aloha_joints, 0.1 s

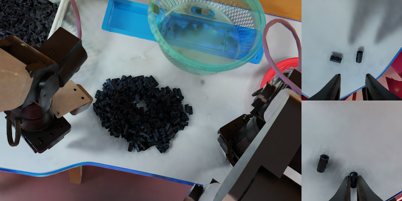R joints -49 79 28 -40 0 23, 111 -358 14, -1 0 -100, -95 -30 0, 7. L joints -47 108 68 -51 0 14, 222 -8 49, -1 1 -100, -88 -48 0, 29. Camera -40 -31 759, 36 -24 -90, -26 -95 15
[-0.826, 1.883, 1.195, -0.896, -0.001, 0.250, 0.32, -0.854, 1.376, 0.493, -0.696, 0.002, 0.410, 0.08]

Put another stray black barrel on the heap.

[-0.826, 1.883, 1.195, -0.896, -0.001, 0.250, 0.32, -0.806, 1.292, 0.551, -0.832, -0.017, 0.487, 0.03]
